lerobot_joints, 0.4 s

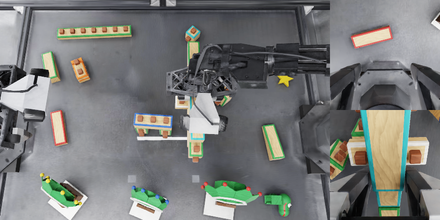R joints -11 10 12 -4 67 -98, 85 -78 121, 5 1 -100, 2 100 1, 31. L joints -1 -39 40 0 81 0, -1 276 213, -1 -13 -99, -100 0 1, 56. Camera -156 -1 806, 29 0 -96, 0 -100 0
{"right_j1.pos": -10.9, "right_j2.pos": 10.2, "right_j3.pos": 11.8, "right_j4.pos": -4.3, "right_j5.pos": 66.7, "right_j6.pos": -98.0, "right_grip.pos": 55, "left_j1.pos": -0.6, "left_j2.pos": -38.9, "left_j3.pos": 40.3, "left_j4.pos": -0.1, "left_j5.pos": 80.6, "left_j6.pos": 0.2, "left_grip.pos": 99}

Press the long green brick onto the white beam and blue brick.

{"right_j1.pos": -10.3, "right_j2.pos": 10.1, "right_j3.pos": 11.9, "right_j4.pos": -4.5, "right_j5.pos": 66.8, "right_j6.pos": -97.3, "right_grip.pos": 0, "left_j1.pos": -0.6, "left_j2.pos": -38.9, "left_j3.pos": 40.3, "left_j4.pos": -0.1, "left_j5.pos": 80.6, "left_j6.pos": 0.2, "left_grip.pos": 100}
